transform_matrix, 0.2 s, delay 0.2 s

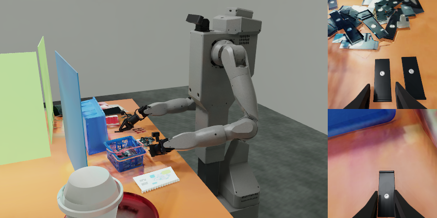R 583 -232 15, 81 -9 -58, -18 -98 -11, 20. L 468 148 12, 12 -82 -56, -99 -9 -7, 31. Camera 954 1706 883, -32 -88 -34, -94 34 0
right matrix: 0.562 -0.185 0.807 0.583 -0.196 -0.977 -0.087 -0.232 0.804 -0.109 -0.585 0.015; gripper: 0.020
left matrix: -0.005 -0.993 0.116 0.468 -0.565 -0.093 -0.820 0.148 0.825 -0.069 -0.561 0.012; gripper: 0.031

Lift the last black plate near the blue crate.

right matrix: 0.549 -0.188 0.814 0.585 -0.201 -0.975 -0.090 -0.231 0.811 -0.114 -0.573 0.025
left matrix: -0.005 -0.993 0.116 0.468 -0.567 -0.093 -0.819 0.148 0.824 -0.070 -0.562 0.012
